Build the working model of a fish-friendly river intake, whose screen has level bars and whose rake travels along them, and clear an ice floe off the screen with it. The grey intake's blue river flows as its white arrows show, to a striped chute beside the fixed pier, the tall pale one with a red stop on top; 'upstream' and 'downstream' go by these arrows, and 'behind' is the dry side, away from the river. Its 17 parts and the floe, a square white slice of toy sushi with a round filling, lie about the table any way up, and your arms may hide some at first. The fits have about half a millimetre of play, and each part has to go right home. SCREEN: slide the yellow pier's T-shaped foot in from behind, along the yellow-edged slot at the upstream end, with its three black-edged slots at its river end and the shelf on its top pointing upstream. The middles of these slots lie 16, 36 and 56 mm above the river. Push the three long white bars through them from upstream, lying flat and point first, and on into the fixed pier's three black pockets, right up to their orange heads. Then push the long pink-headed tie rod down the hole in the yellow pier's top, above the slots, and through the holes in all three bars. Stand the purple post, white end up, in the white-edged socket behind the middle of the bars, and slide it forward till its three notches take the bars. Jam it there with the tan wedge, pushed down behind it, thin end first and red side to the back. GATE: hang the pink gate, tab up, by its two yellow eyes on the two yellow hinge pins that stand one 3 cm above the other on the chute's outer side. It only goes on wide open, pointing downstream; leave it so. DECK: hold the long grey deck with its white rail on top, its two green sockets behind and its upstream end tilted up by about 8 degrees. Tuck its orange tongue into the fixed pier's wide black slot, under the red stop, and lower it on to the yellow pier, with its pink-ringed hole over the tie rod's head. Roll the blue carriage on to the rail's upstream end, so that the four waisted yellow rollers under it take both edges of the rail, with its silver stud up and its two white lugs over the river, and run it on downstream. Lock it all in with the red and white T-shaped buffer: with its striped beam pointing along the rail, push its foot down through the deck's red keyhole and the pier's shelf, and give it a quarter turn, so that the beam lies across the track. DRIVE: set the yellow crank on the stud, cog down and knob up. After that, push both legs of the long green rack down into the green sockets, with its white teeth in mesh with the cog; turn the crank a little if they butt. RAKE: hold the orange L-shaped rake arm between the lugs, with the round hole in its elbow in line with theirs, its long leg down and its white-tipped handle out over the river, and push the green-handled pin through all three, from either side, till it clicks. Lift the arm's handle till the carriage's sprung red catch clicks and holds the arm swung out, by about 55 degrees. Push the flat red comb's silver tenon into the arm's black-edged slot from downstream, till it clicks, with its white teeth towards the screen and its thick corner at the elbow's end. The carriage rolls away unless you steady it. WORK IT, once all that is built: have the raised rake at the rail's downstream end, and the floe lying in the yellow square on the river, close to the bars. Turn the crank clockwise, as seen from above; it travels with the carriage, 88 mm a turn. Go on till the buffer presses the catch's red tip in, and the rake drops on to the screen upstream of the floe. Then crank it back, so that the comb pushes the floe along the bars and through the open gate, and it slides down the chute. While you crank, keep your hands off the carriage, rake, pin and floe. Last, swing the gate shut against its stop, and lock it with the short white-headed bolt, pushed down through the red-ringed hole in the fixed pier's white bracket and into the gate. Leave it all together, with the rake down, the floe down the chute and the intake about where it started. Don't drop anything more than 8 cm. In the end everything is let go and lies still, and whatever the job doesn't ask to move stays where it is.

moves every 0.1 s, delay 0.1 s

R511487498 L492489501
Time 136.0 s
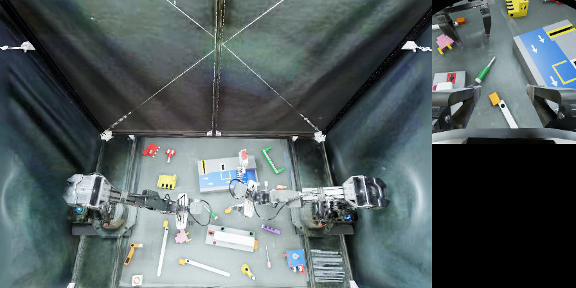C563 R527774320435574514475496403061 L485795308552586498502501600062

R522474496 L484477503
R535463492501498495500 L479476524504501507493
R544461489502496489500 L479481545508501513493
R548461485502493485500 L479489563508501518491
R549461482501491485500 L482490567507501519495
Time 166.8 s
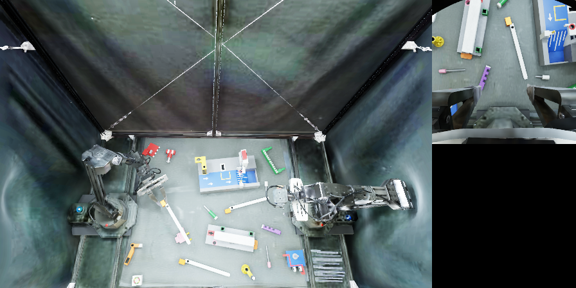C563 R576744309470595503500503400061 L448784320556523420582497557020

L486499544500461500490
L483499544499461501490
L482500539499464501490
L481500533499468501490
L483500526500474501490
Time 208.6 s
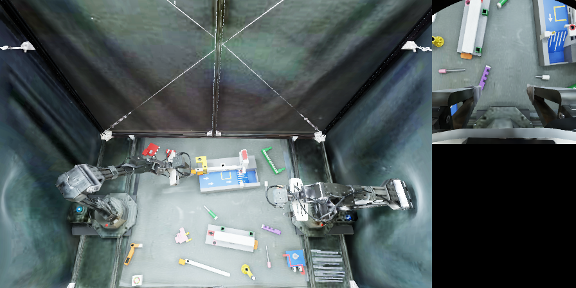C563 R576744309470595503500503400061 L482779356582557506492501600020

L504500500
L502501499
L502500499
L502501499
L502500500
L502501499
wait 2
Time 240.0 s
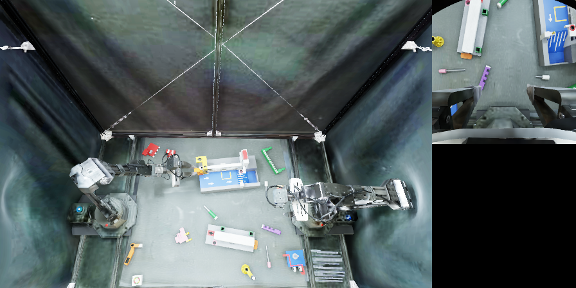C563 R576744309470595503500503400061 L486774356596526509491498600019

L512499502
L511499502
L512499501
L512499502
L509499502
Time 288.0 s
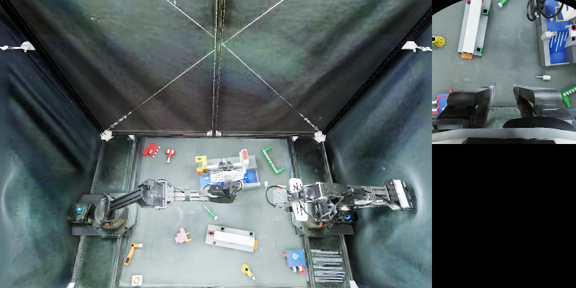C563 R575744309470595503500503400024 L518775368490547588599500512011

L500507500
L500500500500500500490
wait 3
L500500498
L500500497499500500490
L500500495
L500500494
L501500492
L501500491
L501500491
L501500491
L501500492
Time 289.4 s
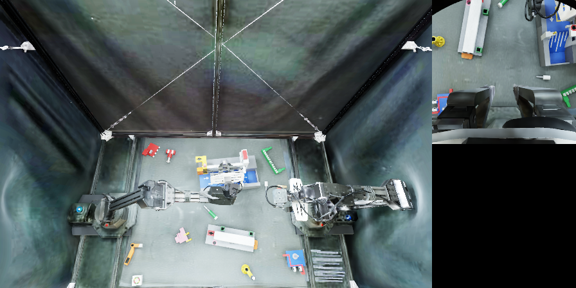C563 R575744309470595503500503400024 L518775366490547588599501511011

L501500492
L501501494
L501500495
L501500495
L501500495
L501500495
L501500495
L501500495
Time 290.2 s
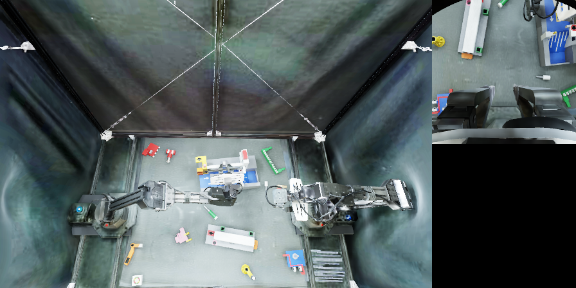C563 R575744309470595503500503400024 L518775365489547588599500512011

L501500496
L500500500
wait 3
L500500500500500500514
L500500500500500500509
L500499500500500500507
L499497506
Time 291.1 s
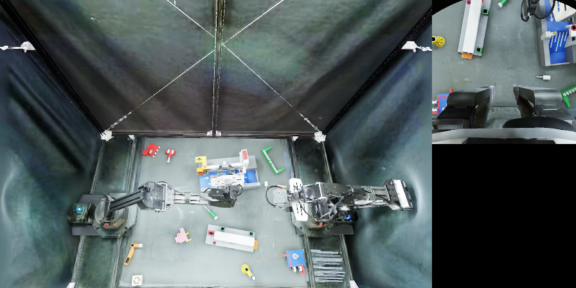C563 R575744309470595503500503400024 L519775362490548587599500511021

L497498510
L497498511
R499510509504494498507 L498491501
R497520517508488497507 L500485489
R498536529513481494516 L496476480498498495500
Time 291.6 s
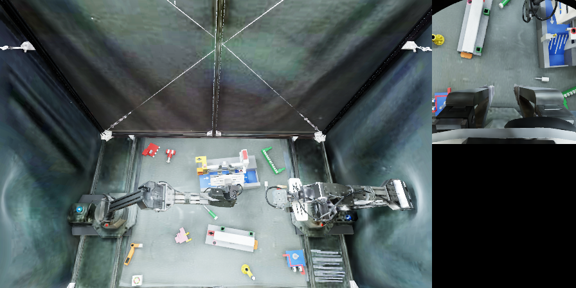C563 R575745310470595504506505400028 L518774363489547587599501512020

R500546536516476491513 L492470475495496490500
R505551539517473488519 L478459472489491480500
R510551538516472487513 L464454473484487474500
R515550536514471486516 L454455472482484471500
R519548534512471486510 L450459471481483472500
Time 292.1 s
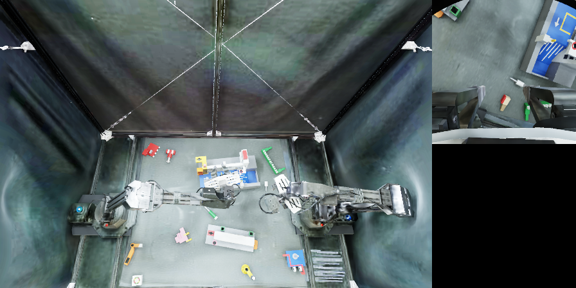C563 R575763325479596516548525416053 L510761354490561579595481526020

R523547530510471485506 L446466468480483473500
R527546527508471484500 L444470466479482473500
R530544523506471483500 L442476463478481475500
R532543520505471483500 L442481461477481476500
R532539515504473484500 L441487458476481478500
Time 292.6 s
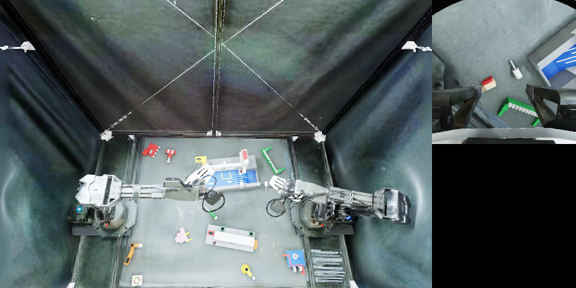C563 R583781338491597524586520453060 L487745342500583556568459561020

R532535511502474485500 L441490457476481479500
R527527507501480488500 L441497456475481481500
R523521504500486490500 L442501455475481482500
R516514500499493494500 L443506454474481485500
R511508499499498496500 L445509453473482486500
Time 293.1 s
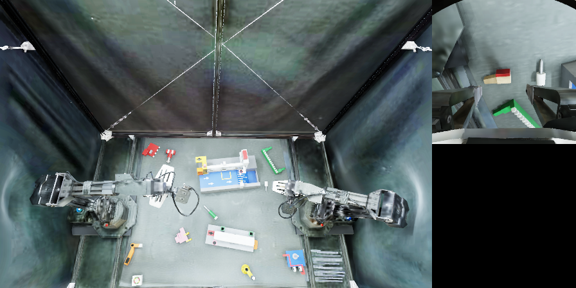C563 R591792342498596526599506485060 L460738325517595527530469590020

R509506498499500497500 L452511458475484489500
R508505498 L459513462477487492500
R508505498 L472513470482491496500
R507504498 L481512477487493498500
R506503498 L492510486492496500500
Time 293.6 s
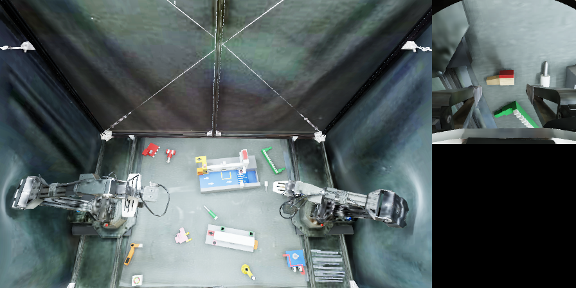C563 R593793342499597526599504486060 L441739311531595502505496600020

R504502499 L499508492496499502500
R503501500 L503507495498501503500
L503507496498500503500
L504507496
L504507496
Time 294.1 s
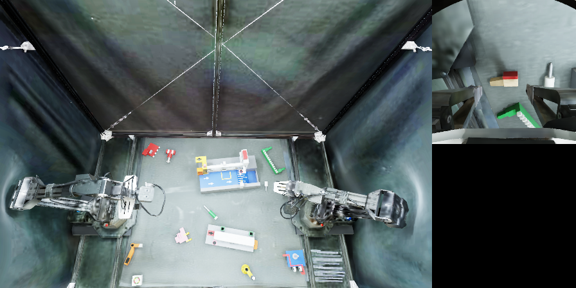C563 R594794342501597525599503486060 L439740310532595499503500600020

L503505497
L502504498
L501502499
hold
hold
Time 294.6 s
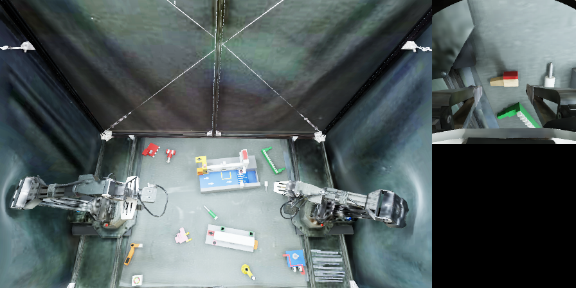C563 R594794342501597525599503486060 L439741309530595498502501600020

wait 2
R499507503
R499513505
R499516506
R500514505
R500509503
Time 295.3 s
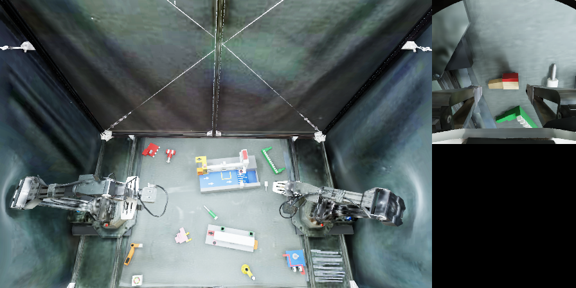C563 R594798344501597525599503487060 L440741309530595498502501600020

R501508502
R501508502
R501508502
R501508502
R501508502
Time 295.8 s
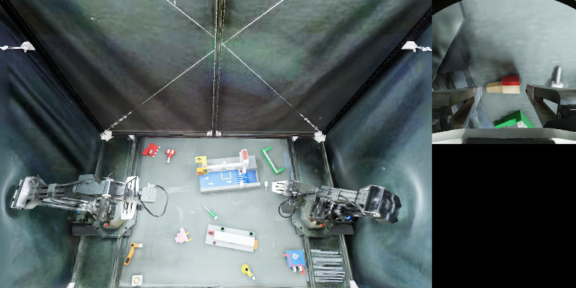C563 R594801345501597525599503487060 L440741309530595498502501600020

R501508501
R501505500
R501502500
hold
hold
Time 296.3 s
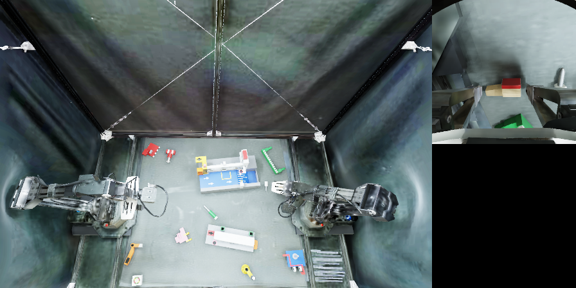C563 R594803345501597525599503487060 L440741309530595498502501600020

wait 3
R500501500500501500460
R500501500500500500460
R500500500500500500460
R500500500500500500460
R500500500500500500460
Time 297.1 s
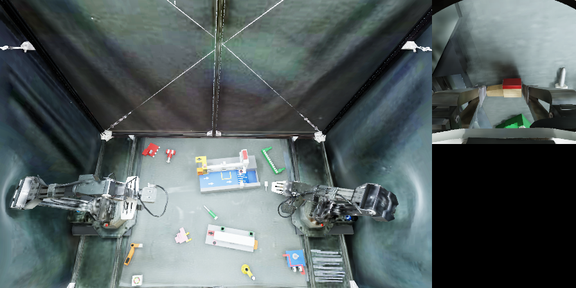C563 R594803345501597525599503486048 L440741309530595498502501600020

hold
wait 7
R500490500
R500480500
R496464498501503500490
R490452496501506501490
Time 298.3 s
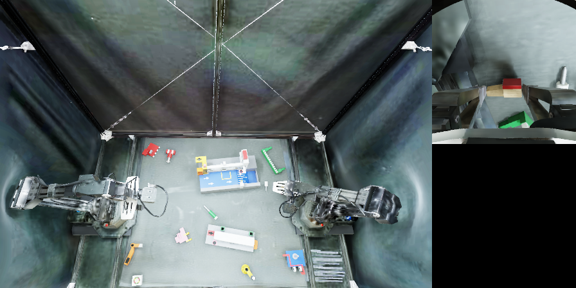C563 R596800345503597525599501485048 L440741309530595498502501600020

R481454499503518502490
R474461503504529503490
R469469506506534503490
R467473507508536502490
R465477506510535503490
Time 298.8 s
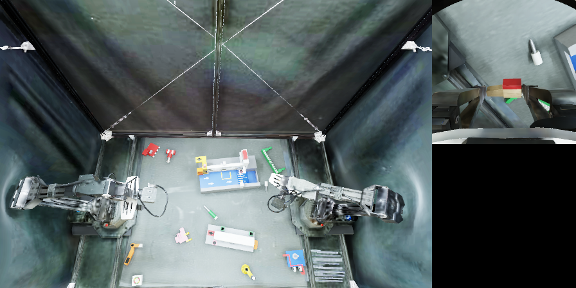C563 R589784345511596527585505448048 L440741309530595498502501600020

R464479505511534503490
R463481504513534504490
R462483504515534505490
R461485502517533507490
R461487500518532507490
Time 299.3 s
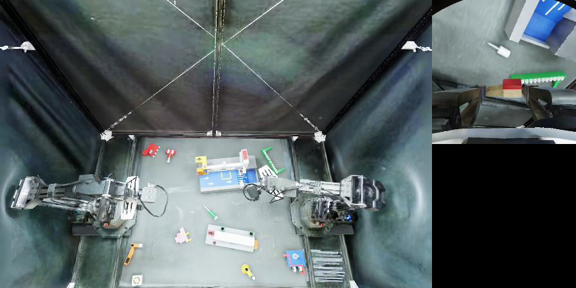C563 R577778346526591534542521412048 L440741309530595498502501600020

R459489498519531508490
R459490497519530509490
R458492495521530511490
R459493494522530512490
R461495492522526512490
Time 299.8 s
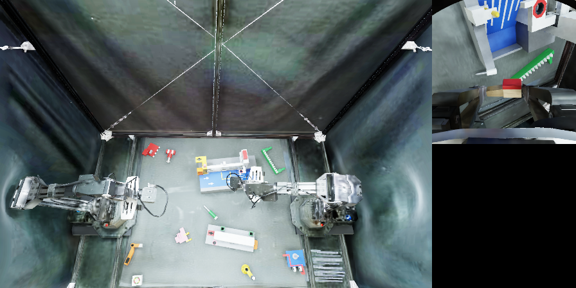C563 R563777344537582543490549414048 L440741309530595498502501600020

R463495492521523512490
R467495492518519511490
R472495492516517511490
R475495493515514511490
R476496493515513510490
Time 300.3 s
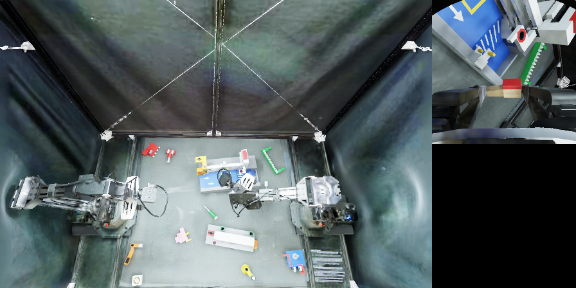C563 R551779340543575551456567440048 L440741309530595498502501600020

R476496492514512510490
R477495492514511511490
R477495492514511512490
R478496491515511512490
R478497490516512512490
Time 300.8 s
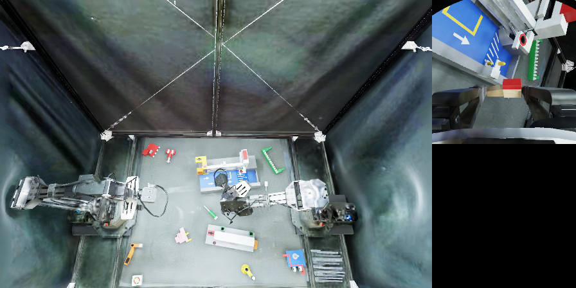C563 R544781337546569557438570465048 L440741309530595498502501600020

R477497489516513513490
R476498488518513515490
R475498487520514517490
R474500485522515518490
R474501483522515519490
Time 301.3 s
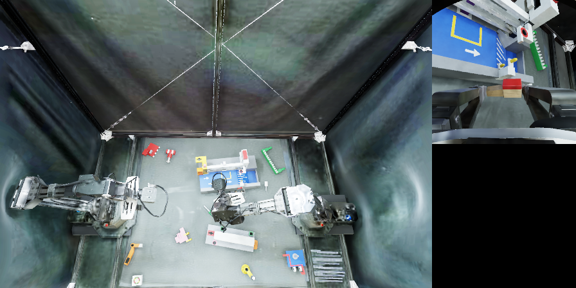C563 R536785333548561563422562499048 L440741309530595498502501600020

R475502483523515521490
R476503482524515522490
R477505482525514524490
R478506481526514525490
R482510487524512524490
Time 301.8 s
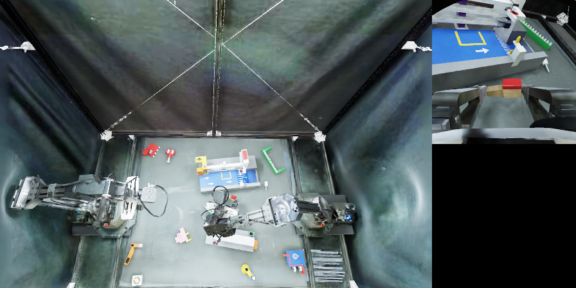C563 R528792327549551571413530538048 L440741309530595498502501600020

R488513493522510522490
R497512505514505515490
R503511513506501508490
R503503510502499504490
R500497506501500503490
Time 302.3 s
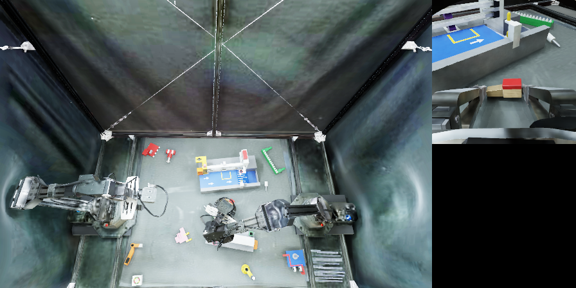C563 R527801327547545576414502551048 L440741309530595498502501600020

R497491503501500503490
R497490501
R496490501501500503490
R496490500501500503490
R496490500
R497491500
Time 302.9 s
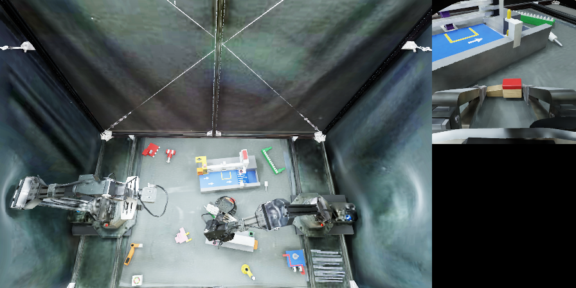C563 R528802329547545576414501552048 L440741309530595498502501600020

R497493500
R498496500
R499498500
hold
hold
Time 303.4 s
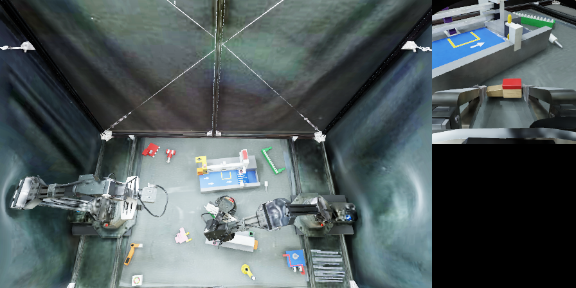C563 R527800329546545577414499552048 L440741309530595498502501600020

hold
R499502500
R499504500
R499507500
R499510500
R500512500
R500513500
R500512500
R501510500
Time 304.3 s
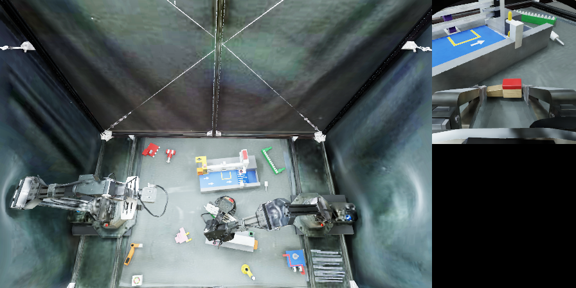C563 R526801329545546577414498552048 L440741309530595498502501600020

R501509499
R501508500
R501508500
R501508500
R501506500
R501504500
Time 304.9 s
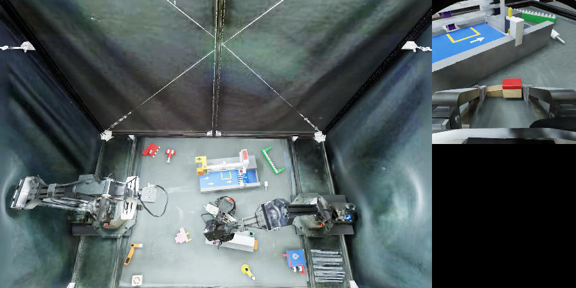C563 R526802329545545577414498552048 L440741309530595498502501600020

R500500500
R500500500500500500490
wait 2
R500501500500500500514
R500501500500500500512
R500501500500500500510
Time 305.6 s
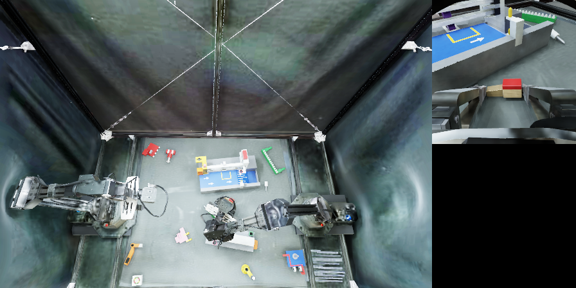C563 R526803329545545577414498552053 L440741309530595498502501600020

hold
hold
hold
R496491494
R493483488
R490472486
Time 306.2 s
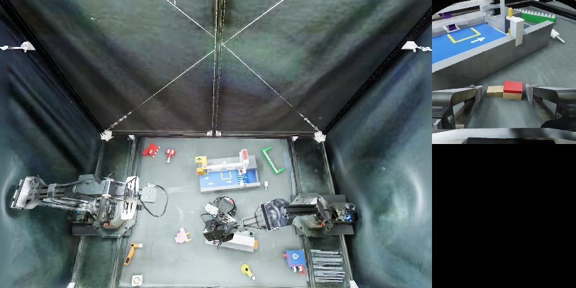C563 R526802328546545576415498553058 L440741309530595498502501600020

R488464486
R488445489500497500489
R487429494500497501489
R490421495497495501485
R493422495494493500491
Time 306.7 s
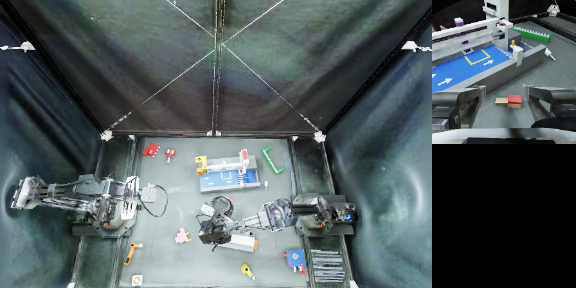C563 R522784325546544577414500551047 L440741309530595498502501600020

R493450490485486497491
R491478485477479495494
R489502478472474495500
R491513474471472495500
R492518469472471496500
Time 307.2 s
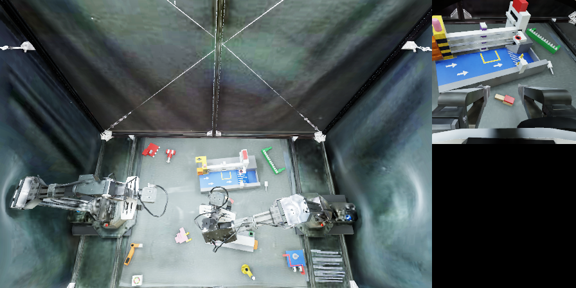C563 R518772320532563571405519525037 L440741309530595498502501600020

R492521466472471497500
R493522461473470499500
R493523457472470500500
R494521452473469503500
R495520449473469505500
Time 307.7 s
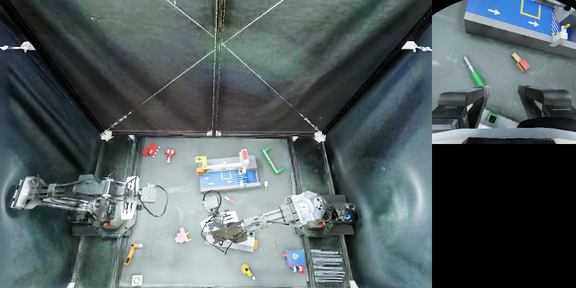C563 R515782305509587548407525472037 L440741309530595498502501600020

R496516448475471508500
R497512448476473509500
R497507451479476511500
R497504454481479512500
R497500459483482513500
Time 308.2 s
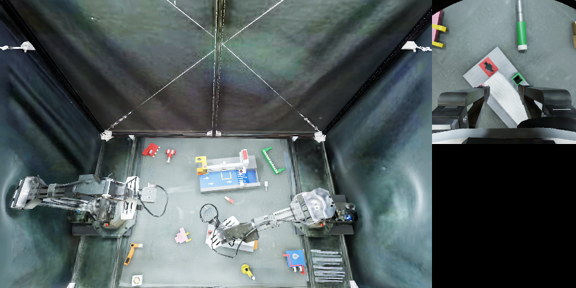C563 R514790286487598514426500433037 L440741309530595498502501600020

R498498462485483514500
R498495465486485516500
R497493466486486517500
R496489468487487521500
R495485470488488526500
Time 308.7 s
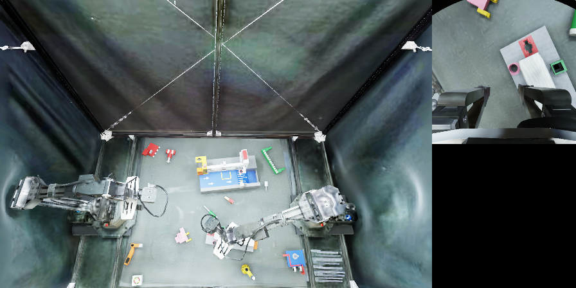C563 R512790272467593487446470421037 L440741309530595498502501600020

R495482480492492529500
R494480490495496531500
R497481507501501531500
R498482521505505530500
R504485537512509528500
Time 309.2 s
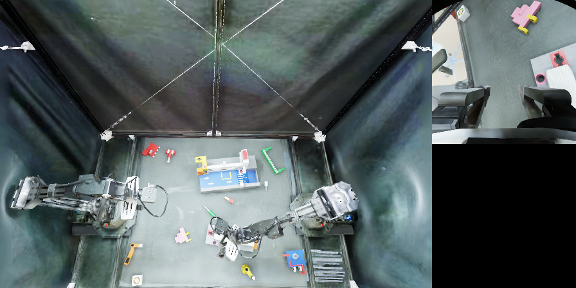C563 R510783268433571477472447420037 L440741309530595498502501600020

R510489547517514525500
R519493560520519520500
R526496568523521516500
R534499571526521512500
R539502571528521508500
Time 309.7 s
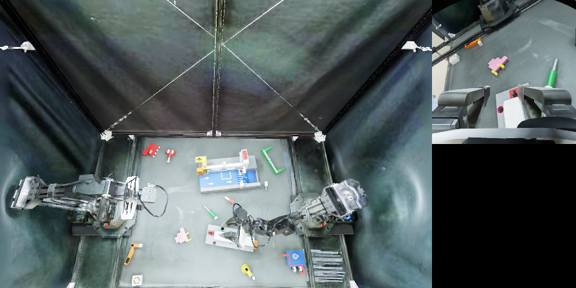C563 R514780292412546510469461413037 L440741309530595498502501600020

R544502567529520504500
R548504565530521502500
R543517552526517500500
R536530539522513499500
R525543521513506498500
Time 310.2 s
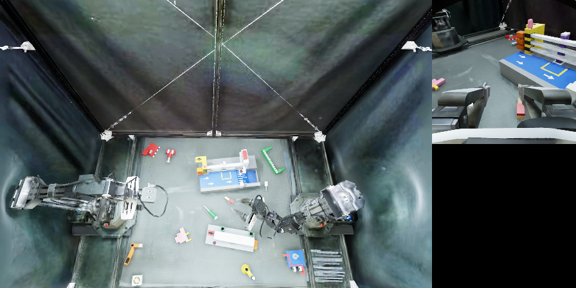C563 R530782319418528550446492416037 L440741309530595498502501600020

R516547508507500498500
R511541501503497498500
R510533499502497498500
R509520500502498498500
R508509501503499498500
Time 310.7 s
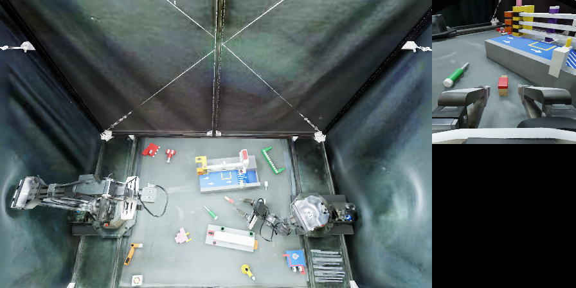C563 R534798322419525553444496417037 L440741309530595498502501600020

R506503500
R506502501
R506502501
R505501501
R505501500
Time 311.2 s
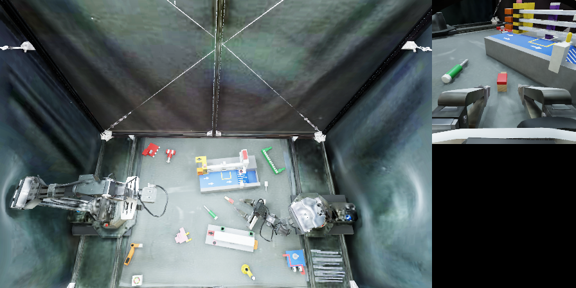C563 R534799322419524553445497417037 L440741309530595498502501600020

R504501501
R503501501
R502501501
hold
hold
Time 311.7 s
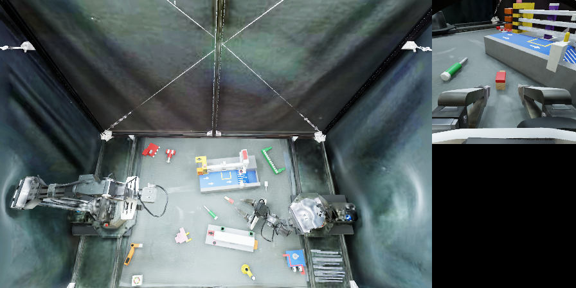C563 R535799323419524553445499417037 L440741309530595498502501600020

hold
R493502503499502500500
R488504505499504500500
R485504507499506500500
R485503508499506500500
R486502507499504501500
R488501507
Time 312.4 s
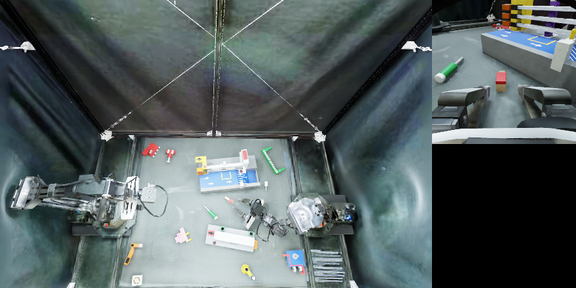C563 R532801324422526557441499419037 L440741309530595498502501600020

R490501507
R490501506
R489501506
R489500506
R492499504
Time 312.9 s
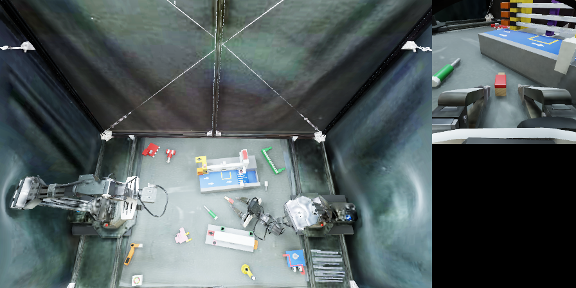C563 R529802326422526557440499420037 L440741309530595498502501600020

R494499503
R494499501
R494499501
R495498502
R495498502
R496498501
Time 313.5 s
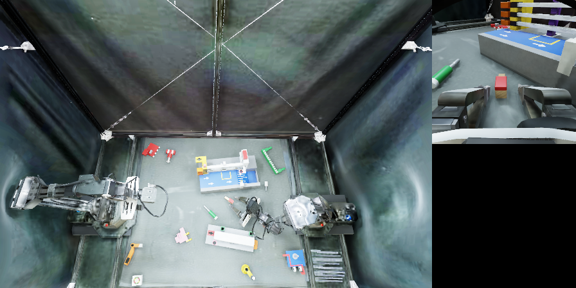C563 R528802327422526558440499420037 L440741309530595498502501600020

R498498501
hold
hold
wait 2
R499499500500500500463
R499499500500500500463
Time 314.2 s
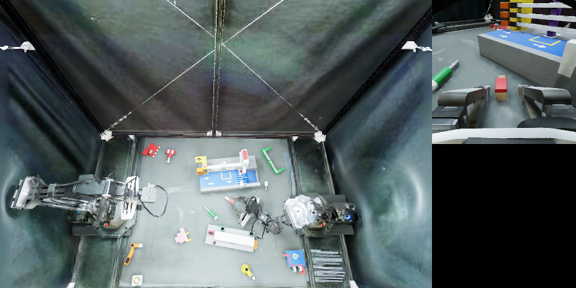C563 R528802327423525558440498420031 L440741309530595498502501600020

R500499500500500500476
R500499499500500500485
R500499500500500500485
R500500500500500500485
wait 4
R500491500
R500481501
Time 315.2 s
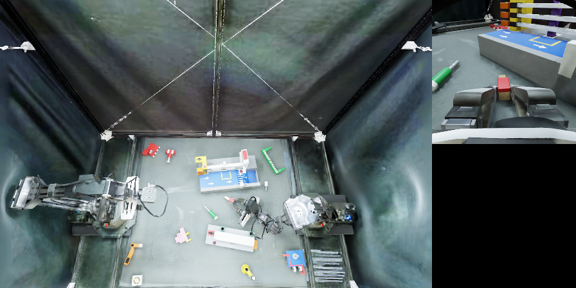C563 R527802327423525558440498420015 L440741309530595498502501600020

R487477495499497502490
R474478490499495505490
R458477485499493508490
R447471481500491510490
R441465480499490511490
